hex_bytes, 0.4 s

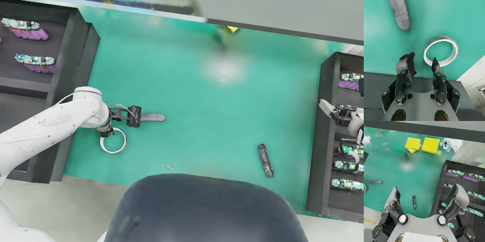R 402 699 214, -9 59 80, 100 4 9, 121. L -246 1020 208, 6 100 0, -2 0 -100, 39. Camera 1068, 0 98 22, 100 0 0

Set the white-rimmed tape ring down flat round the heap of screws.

8008008008008008000007F28128B18098077FDBD0
